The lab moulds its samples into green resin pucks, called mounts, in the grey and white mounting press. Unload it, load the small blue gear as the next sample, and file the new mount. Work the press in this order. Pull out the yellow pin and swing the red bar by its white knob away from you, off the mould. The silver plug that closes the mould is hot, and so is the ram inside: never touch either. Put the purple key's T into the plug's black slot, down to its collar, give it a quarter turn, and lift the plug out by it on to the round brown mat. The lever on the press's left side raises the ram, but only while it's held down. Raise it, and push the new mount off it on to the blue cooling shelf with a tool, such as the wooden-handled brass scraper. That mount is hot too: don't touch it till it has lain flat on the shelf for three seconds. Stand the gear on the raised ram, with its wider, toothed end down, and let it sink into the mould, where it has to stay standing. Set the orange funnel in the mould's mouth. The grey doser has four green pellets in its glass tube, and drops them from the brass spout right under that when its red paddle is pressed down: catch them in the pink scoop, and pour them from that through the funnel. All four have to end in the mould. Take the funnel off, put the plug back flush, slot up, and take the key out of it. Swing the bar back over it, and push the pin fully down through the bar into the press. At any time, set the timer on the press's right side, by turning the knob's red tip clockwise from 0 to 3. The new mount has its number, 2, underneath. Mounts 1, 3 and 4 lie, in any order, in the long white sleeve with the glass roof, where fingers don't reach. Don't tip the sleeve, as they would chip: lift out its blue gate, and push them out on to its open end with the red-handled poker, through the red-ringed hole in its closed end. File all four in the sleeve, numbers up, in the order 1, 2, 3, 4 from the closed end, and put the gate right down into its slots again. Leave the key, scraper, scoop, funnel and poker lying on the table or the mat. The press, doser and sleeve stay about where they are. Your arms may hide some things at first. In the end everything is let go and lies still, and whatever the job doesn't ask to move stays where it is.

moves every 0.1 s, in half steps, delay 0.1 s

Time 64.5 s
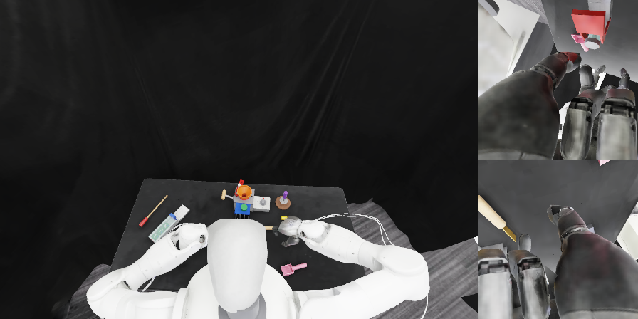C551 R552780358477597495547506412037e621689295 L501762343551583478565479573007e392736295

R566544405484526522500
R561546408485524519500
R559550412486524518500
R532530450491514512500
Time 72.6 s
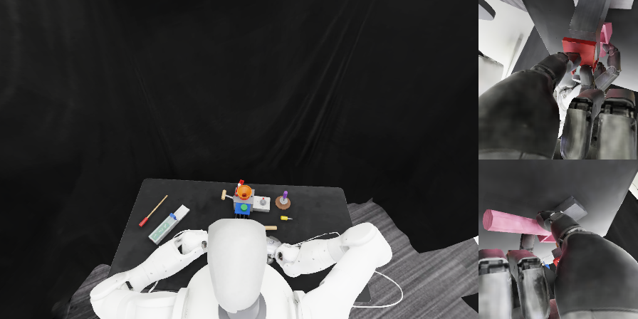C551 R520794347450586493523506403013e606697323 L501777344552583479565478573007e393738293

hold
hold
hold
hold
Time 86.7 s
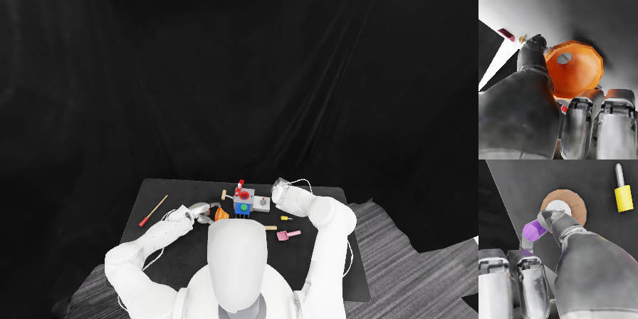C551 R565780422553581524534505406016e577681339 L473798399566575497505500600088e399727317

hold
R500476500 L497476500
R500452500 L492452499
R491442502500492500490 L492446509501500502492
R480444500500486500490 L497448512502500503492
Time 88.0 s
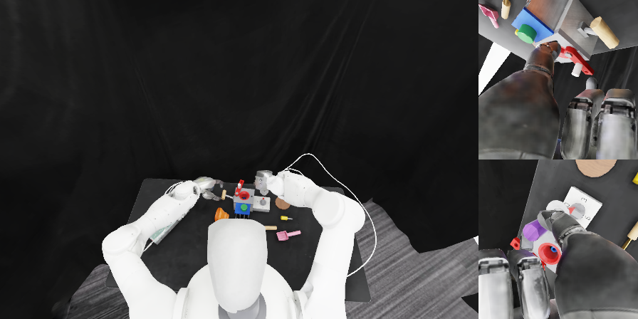C551 R533755423520582554590506458016e575666335 L478766419546589507507489599053e403713327

R416484502498438501490 L531458577516502528486
R416488502500438500490 L532468581517502529490
R417496500500442500490 L533490580516502531500
R420502501498444501490 L535508579515502529500
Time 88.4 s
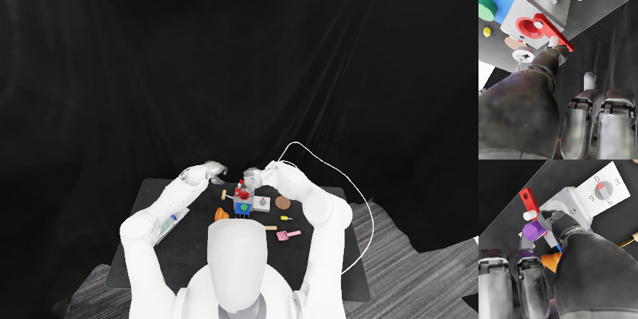C551 R515752423493582557600506503016e569671339 L483758436525595518512479597035e417707338

R456504501500468500490 L524508545509502516500
R487502500500492500490 L513500510
hold
hold
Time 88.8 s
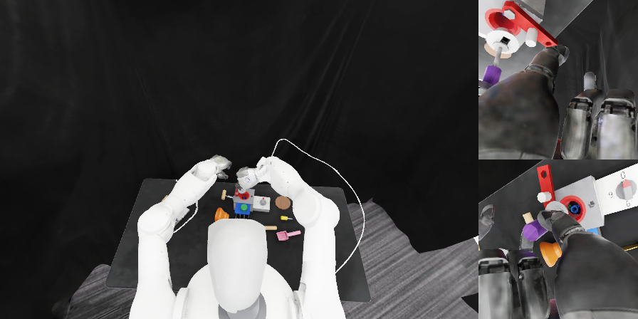C551 R507752424482582554597507522016e563677342 L487759444516596522515475596035e429706342

hold
R500504500
R502506499
R503506498
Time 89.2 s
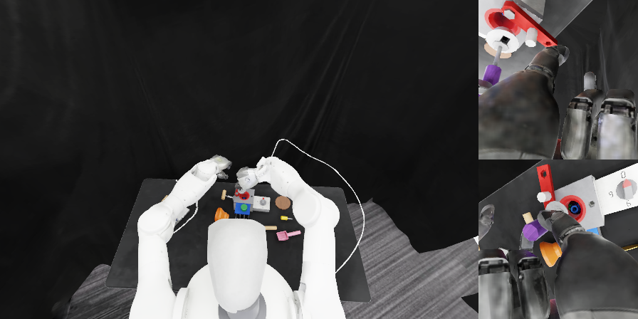C551 R507753423482582554597507522016e563677342 L487759444516596523515475596035e429706342

R503506498
R502506499
R502506499
R503508498e513508500
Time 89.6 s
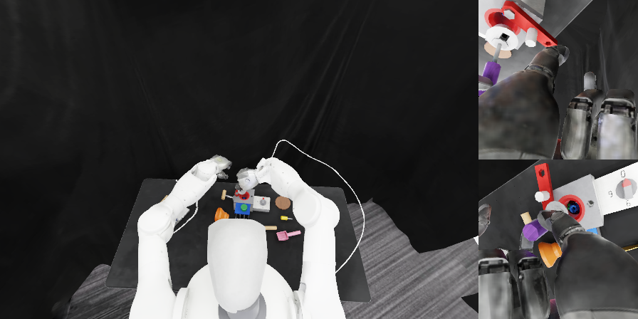C551 R508754423482582554597507522016e563678342 L487759444516596523515475596035e429706342

R504508499e513508500
R504506499
R503506500502502499490
R503506500
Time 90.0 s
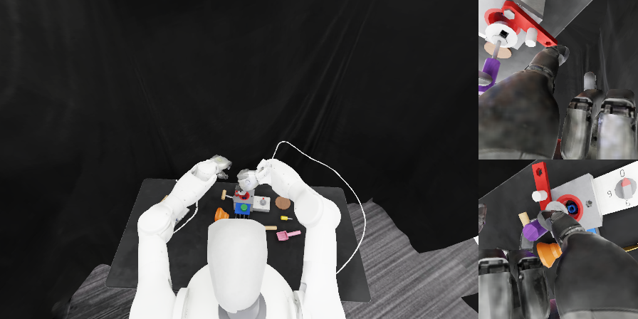C551 R508755423482582554597507522016e565679342 L487759444516596523515475596035e429706342

R504506499
R504506499
R503506498
R502506499
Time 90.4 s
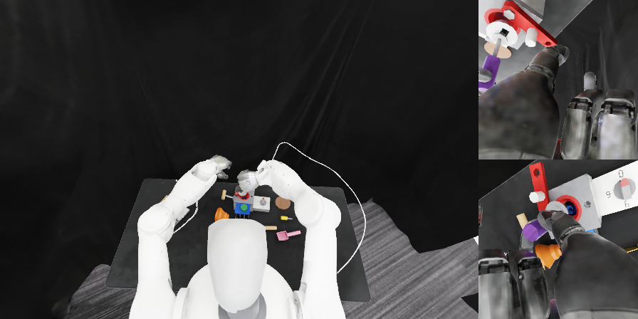C551 R508757422483582555597506522016e565679342 L487759444516596523515475596035e429706342

R503506500
R503508500
R503508500
R502506499
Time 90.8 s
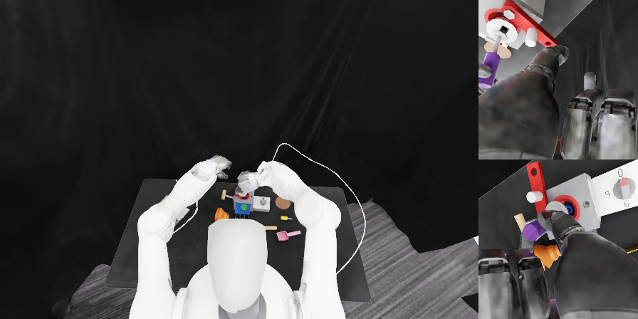C551 R509758422483582555597506521016e565680342 L487759444516596523515475596035e429706342

R502506499
R503506500
R503508500
R502508499
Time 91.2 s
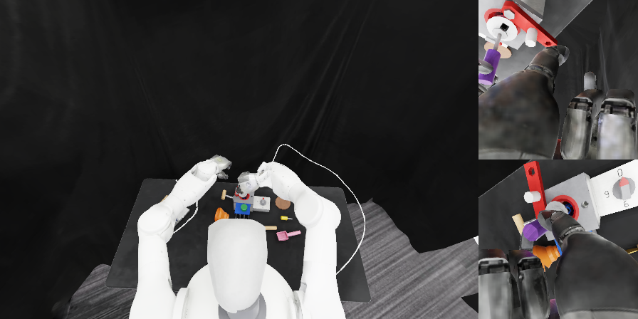C551 R509760422483582555597506521016e565680342 L487759444516596523515475596035e429706342

R502506499
R500506500
R501508502
R501508502
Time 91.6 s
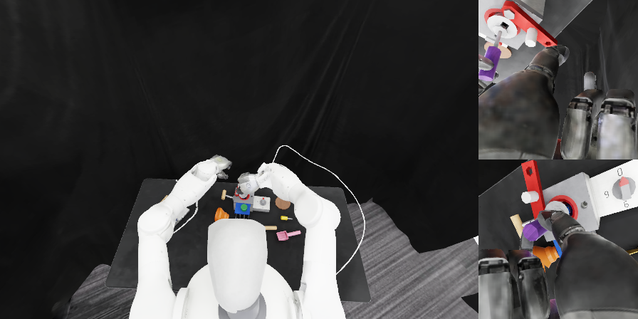C551 R509761422483582555598506521016e565681342 L487759444516596523515475596035e429706342

R500506500
R500506500
R500506500
R500506500
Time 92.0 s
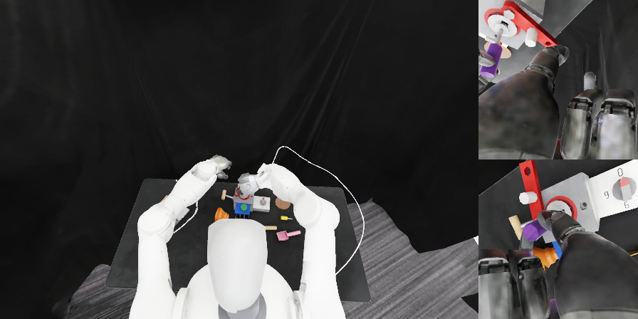C551 R509762422483582555598506521016e565682343 L487759444516596523515475596035e429706342

R500504500
R500506500
R500506500
R502506499
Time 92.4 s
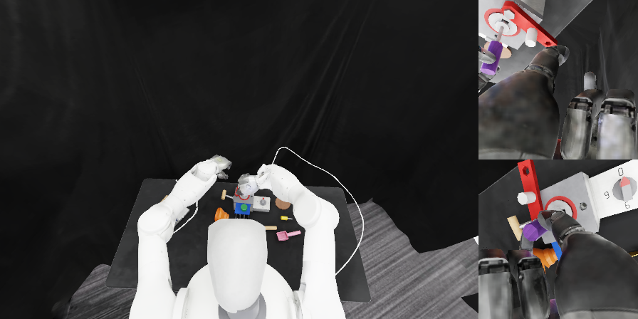C551 R509764422483582555598506521016e564683343 L487759444516596523515475596035e429706342

R500504500
R500504500
R500506500
R501508502
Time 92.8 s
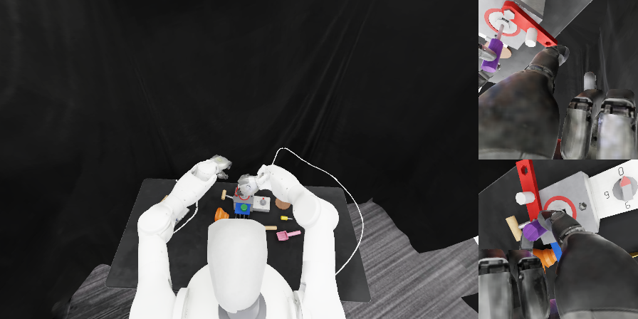C551 R509764422483582555598506521016e564683343 L487759444516596523515475596035e429706342

R500504500
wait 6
R500500500
hold
hold
hold
R500500500500520500490
R500500500500542500490
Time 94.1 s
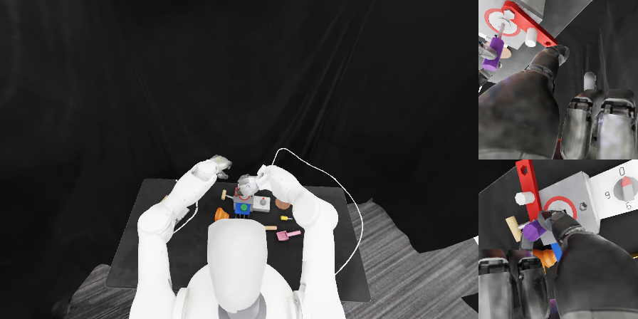C551 R509765422484582555598506518016e564683343 L487759444516596523515475596035e429706342

R503500500500548500490
R503500500500548500490
R503500500500546500490
R500500500500546500490
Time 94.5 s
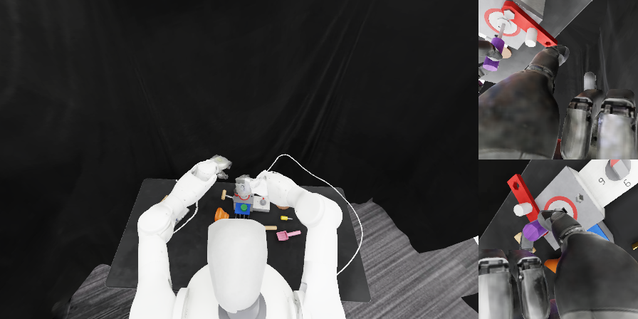C551 R509765422504582557598507483016e565678342 L487759444516596523515475596035e429706342

R500500500500548500490
R500500500500548500490
R500500500500546500490
R502502499500546500490
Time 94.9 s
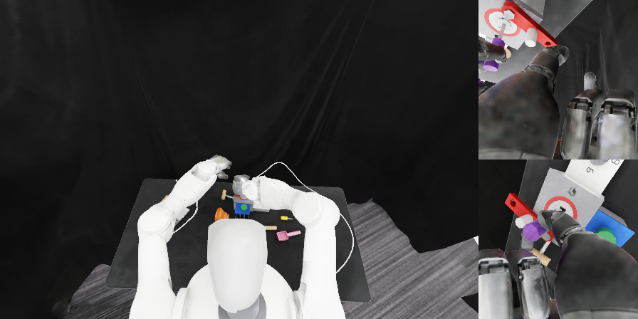C551 R509765422524582552586507450016e562677342 L487759444516596523515475596035e429706342

R502502499500548500490
R500500500500548500490
R500502500498548501490
R500502500498548501490
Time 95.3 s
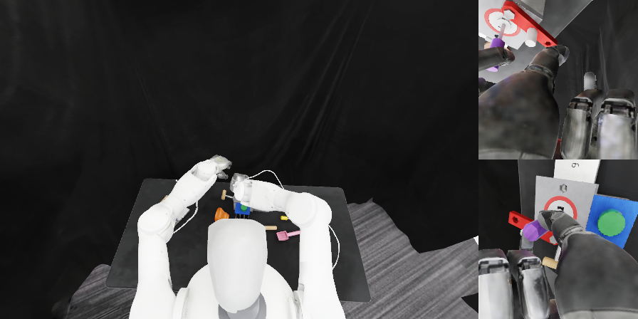C551 R509765422543582538559507419016e557680343 L487759444516596523515475596035e429706342

R499502498500546500490e478542507
R500502497500546500490e478548507
R502498499500528500490
R499496498500506500490
